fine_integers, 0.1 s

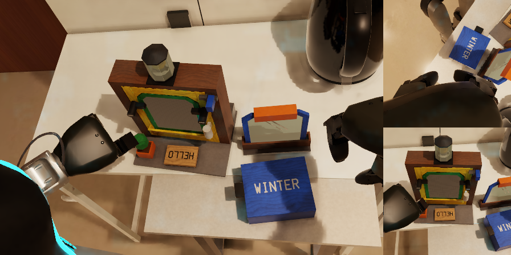R 252 -267 188, -25 25 -93, 74 67 -2, 27, tips -30 66 127, -27 100 122, -56 44 54. L 263 133 113, 45 19 -87, 49 -87 7, 42, tips 8 59 132, 5 109 135, 43 41 59. Camera 22 -196 708, 44 27 -86, 21 -96 -20
25232,-26656,18819,-11429,-25513,-1818,2676,-3008,6553,12687,-2659,9967,12182,-5605,4437,5406,26287,13294,11295,-28735,-7814,-7740,4228,793,5886,13221,496,10861,13536,4298,4096,5870

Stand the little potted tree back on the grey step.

25228,-26658,18819,-11438,-25508,-1796,3364,-3007,6558,12686,-2629,9878,12159,-5600,4438,5384,25312,15105,12892,-29243,-10009,-5367,5472,802,5812,13229,512,10930,13548,4298,4096,5867
